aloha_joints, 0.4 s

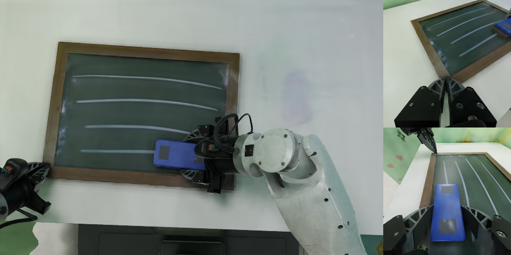R joints -95 -68 68 -113 -24 28 70, 279 14 24, 5 71 -71, 100 -8 0, 57. L joints 131 -75 -124 -124 16 32 -65, 242 310 24, 49 -31 -81, -54 -84 -1, 0. Camera 155 2 960, 19 1 -98, 4 -100 0
[2.288, -1.307, -2.167, -2.169, 0.285, 0.553, -1.133, 0.00, -1.665, -1.183, 1.193, -1.980, -0.424, 0.486, 1.227, 0.71]

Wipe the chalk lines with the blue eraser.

[2.291, -1.306, -2.165, -2.164, 0.287, 0.560, -1.135, 0.00, -1.600, -1.225, 1.096, -1.944, -0.442, 0.547, 1.178, 0.20]
